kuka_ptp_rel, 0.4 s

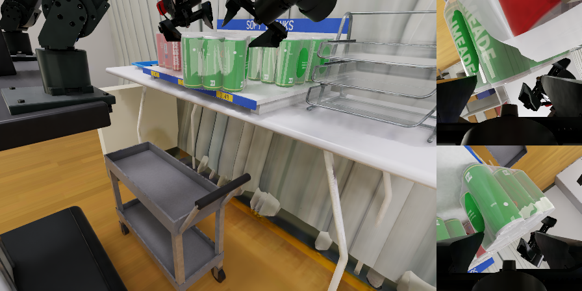R joints -17 128 101 -83 -58 -80, 398 -221 189, 4 85 -52, -78 35 51, 86. L joints -25 124 88 -22 59 84, 375 -84 189, -14 -89 -43, 87 -32 38, 86. Camera -86 -667 205, 61 65 -45, 73 -68 2

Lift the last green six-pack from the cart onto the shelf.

R: PTP_REL {A1 -0.81, A2 1.80, A3 2.28, A4 -2.53, A5 1.35, A6 -1.56}
L: PTP_REL {A1 -0.66, A2 0.09, A3 -1.88, A4 6.06, A5 -2.11, A6 -3.70}
L: GRIP(85.4)
